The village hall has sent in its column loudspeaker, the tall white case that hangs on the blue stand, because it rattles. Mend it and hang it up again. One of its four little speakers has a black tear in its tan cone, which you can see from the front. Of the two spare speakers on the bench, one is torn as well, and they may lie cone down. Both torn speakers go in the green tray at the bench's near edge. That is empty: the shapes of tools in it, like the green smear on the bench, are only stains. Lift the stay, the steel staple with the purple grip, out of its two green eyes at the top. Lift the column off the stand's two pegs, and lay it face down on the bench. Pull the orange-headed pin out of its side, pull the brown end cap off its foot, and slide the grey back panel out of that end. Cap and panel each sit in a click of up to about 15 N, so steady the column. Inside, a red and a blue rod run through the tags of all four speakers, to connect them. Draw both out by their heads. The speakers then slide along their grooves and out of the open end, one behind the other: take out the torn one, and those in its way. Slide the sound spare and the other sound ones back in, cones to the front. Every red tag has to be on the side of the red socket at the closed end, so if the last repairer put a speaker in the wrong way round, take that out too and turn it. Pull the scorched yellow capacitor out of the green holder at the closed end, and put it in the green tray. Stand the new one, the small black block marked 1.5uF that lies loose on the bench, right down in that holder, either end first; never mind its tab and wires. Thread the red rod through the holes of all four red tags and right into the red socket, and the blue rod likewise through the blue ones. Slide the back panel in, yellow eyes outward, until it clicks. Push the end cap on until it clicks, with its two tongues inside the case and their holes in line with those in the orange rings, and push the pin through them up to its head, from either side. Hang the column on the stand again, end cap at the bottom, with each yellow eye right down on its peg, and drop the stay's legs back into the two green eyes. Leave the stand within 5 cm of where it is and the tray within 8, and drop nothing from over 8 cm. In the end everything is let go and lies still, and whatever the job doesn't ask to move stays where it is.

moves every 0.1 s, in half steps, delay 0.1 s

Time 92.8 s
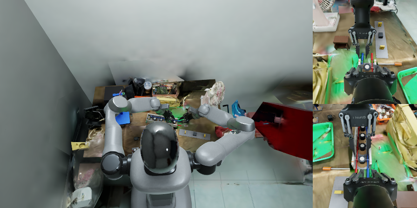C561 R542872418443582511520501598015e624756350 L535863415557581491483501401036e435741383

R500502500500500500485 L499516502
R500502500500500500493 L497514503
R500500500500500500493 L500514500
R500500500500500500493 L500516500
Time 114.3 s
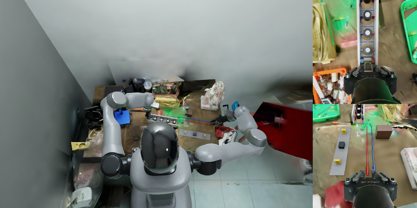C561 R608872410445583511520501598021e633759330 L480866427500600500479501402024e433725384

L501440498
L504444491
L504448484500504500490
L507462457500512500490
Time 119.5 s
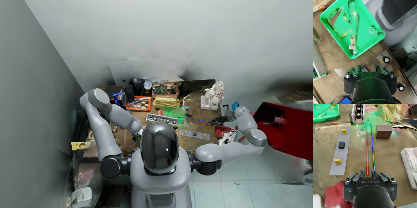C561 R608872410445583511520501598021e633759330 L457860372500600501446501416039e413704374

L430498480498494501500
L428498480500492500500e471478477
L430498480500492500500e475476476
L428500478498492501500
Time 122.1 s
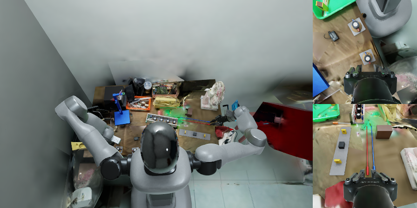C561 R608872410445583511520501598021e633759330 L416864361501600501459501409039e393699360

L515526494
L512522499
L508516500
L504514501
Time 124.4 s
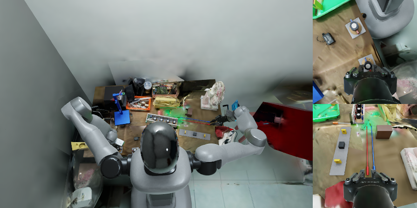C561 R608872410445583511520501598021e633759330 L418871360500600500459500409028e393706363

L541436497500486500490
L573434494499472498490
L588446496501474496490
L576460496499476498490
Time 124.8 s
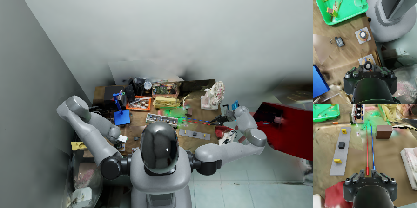C561 R608872410445583511520501598021e633759330 L429859361500600501474501403028e394699361

L572468497500476500490e525490514
L546480500500488500490e537484521
L545484498500490500490
L556482499500478500490
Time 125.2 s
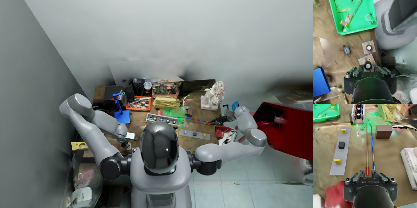C561 R608872410445583511520501598021e633759330 L439854361499600500488500401028e398698363

L570480499499478498490e538496525
L572486499499478498490e555494535
L573490503502476499490
L566494498500478500490
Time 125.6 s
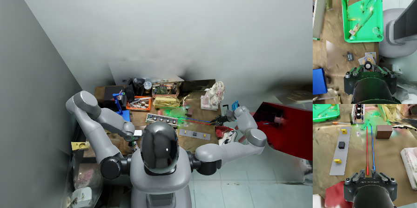C561 R608872410445583511520501598021e633759330 L454851361500600500507500400028e406698368

L566498500500478500490e559506533
L570504506500476500490e581500538
L566504507502478499490
L564510505502478499490
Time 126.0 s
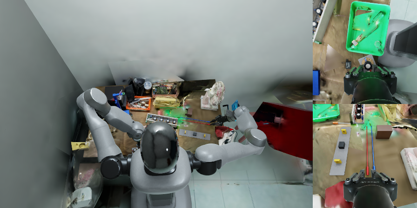C561 R608872410445583511520501598021e633759330 L468851361500600500524500403028e417701375

L569516504500476500490e573518530
L570518506500476500490e574518527
L565524511502478499490
L564530505502478499490
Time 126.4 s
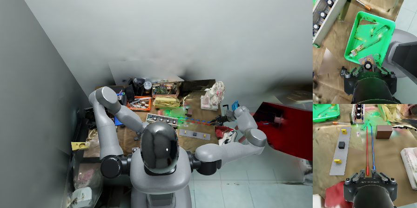C561 R608872410445583511520501598021e633759330 L481855361500600500541500409028e428707380

L562530506502480499490
L541518505500488500490e509546510
L518526505500494500490e492550508
L509536502500494500490
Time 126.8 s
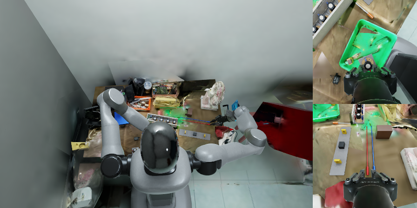C561 R608872410445583511520501598021e633759330 L490860362500600500550500413028e433716383

L508536500
L505528503
L499516502
L496514501e492522500
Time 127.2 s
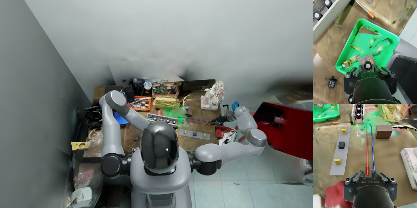C561 R608872410445583511520501598021e633759330 L492865362500600500551500414028e434722384

L498516501e492524500
L498518499
L499516502
L498516501
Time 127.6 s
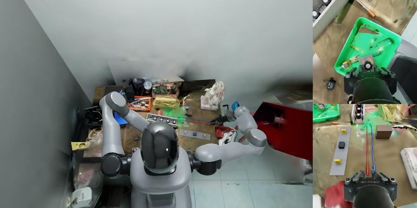C561 R608872410445583511520501598021e633759330 L492868362500600500551500414028e433725384

L498516499
L498510499
L496504499
hold
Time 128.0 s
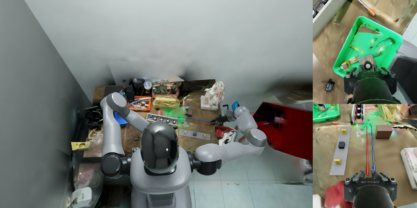C561 R608872410445583511520501598021e633759330 L492870362500600500551500414028e434727384

hold
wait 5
L500500500500498500516
L500500500500498500516
L500500500500500500514
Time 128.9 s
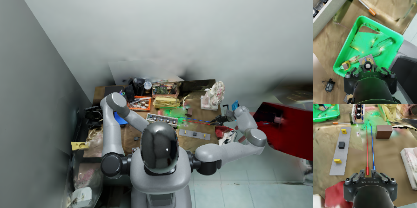C561 R608872410445583511520501598021e633759330 L491870362500600500552500414038e433727384

L500500500500500500505
hold
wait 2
L498478499
L498454499
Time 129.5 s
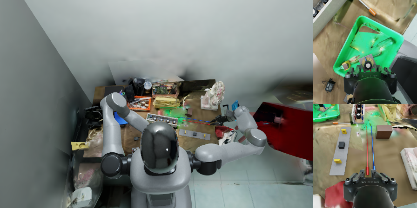C561 R608872410445583511520501598021e633759330 L491869362500600500552500415042e432725384

L472456495500512500500
L445472488500522500500
L448488485498516501500
L450494485498516501500
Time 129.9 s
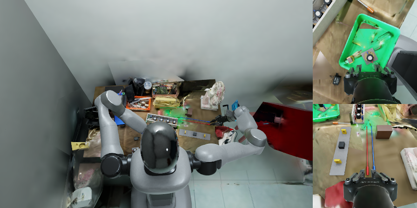C561 R608872410445583511520501598021e633759330 L484863361501600500543500410042e426718382

L438496486500522500500
L422496482501524502500e480460487
L428496480499522502500e491456490
L438496486499520502500
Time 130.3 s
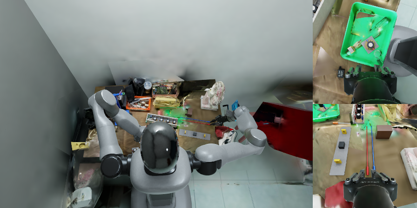C561 R608872410445583511520501598021e633759330 L471862358500600500528500404042e421713380

L449498489500516500500
L460498490500512500500
L470498490500510500500e507478496
L476498496500508500500e514478498
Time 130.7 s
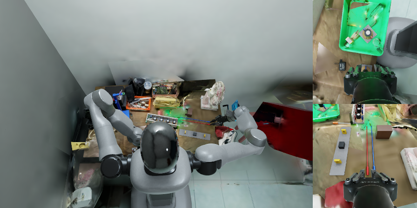C561 R608872410445583511520501598021e633759330 L463862356501600501519500402042e419709378

L478498496500508500500
L481498497
L484498496500504500500
L485500498500506500500
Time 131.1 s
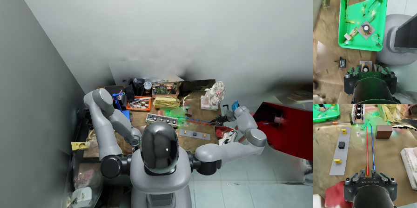C561 R608872410445583511520501598021e633759330 L459862356501600501514500401042e420706377

L485500498
L485500498500504500500
L493498498500544500500
L498498499501584502500
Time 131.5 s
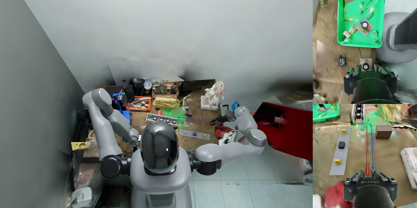C561 R608872410445583511520501598021e633759330 L457862355501600501500501400042e423704377

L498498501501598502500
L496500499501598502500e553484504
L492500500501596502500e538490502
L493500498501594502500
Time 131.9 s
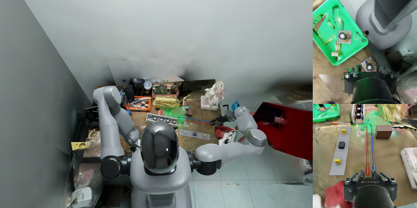C561 R608872410445583511520501598021e633759330 L457862355502600501433502426042e437700379

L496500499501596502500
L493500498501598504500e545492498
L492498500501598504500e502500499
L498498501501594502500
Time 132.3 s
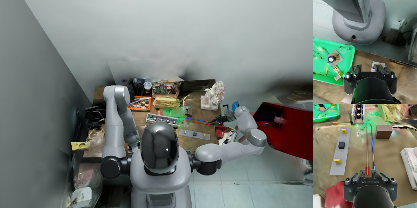C561 R608872410445583511520501598021e633759330 L456862355501600501401501490042e447698379

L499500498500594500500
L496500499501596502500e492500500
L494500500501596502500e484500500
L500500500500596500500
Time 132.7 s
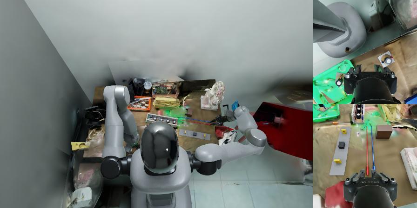C561 R608872410445583511520501598021e633759330 L457862355501600500419501558042e447698379

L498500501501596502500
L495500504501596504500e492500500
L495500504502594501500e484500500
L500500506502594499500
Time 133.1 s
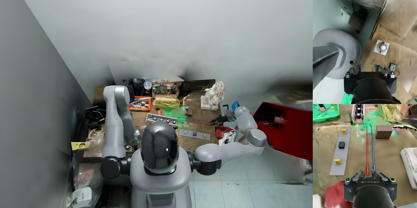C561 R608872410445583511520501598021e633759330 L457861355501600500478500598042e446698379

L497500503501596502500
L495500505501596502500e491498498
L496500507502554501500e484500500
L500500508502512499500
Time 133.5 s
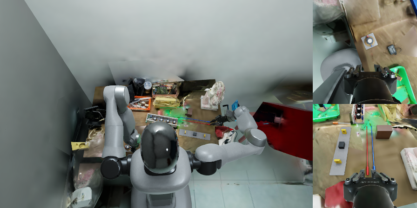C561 R608872410445583511520501598021e633759330 L456862355500600500536500593042e446698379

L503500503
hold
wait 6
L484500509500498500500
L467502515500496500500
